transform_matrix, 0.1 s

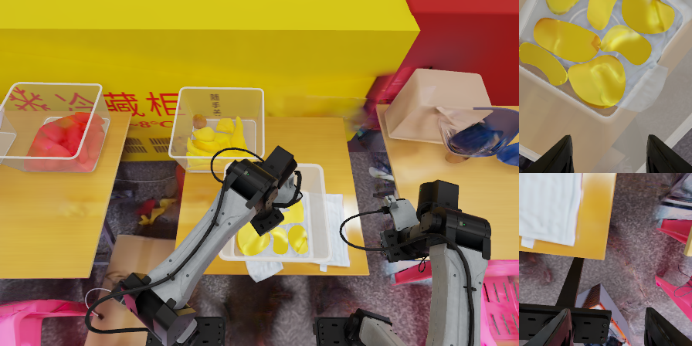R 188 -287 171, 11 -4 -99, 16 -99 6, 47. L 255 30 184, 9 -10 -99, -82 -57 -1, 48. Camera 27 50 850, 47 -2 -88, 0 -100 2
right matrix: 0.981 0.159 0.115 0.188 0.165 -0.985 -0.043 -0.287 0.106 0.061 -0.992 0.171; gripper: 0.047
left matrix: 0.559 -0.825 0.086 0.255 -0.819 -0.565 -0.103 0.030 0.133 -0.013 -0.991 0.184; gripper: 0.048

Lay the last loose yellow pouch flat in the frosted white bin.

right matrix: 0.980 0.160 0.115 0.189 0.166 -0.985 -0.043 -0.287 0.106 0.061 -0.992 0.171; gripper: 0.048
left matrix: 0.556 -0.818 0.148 0.255 -0.813 -0.572 -0.109 0.035 0.174 -0.059 -0.983 0.204
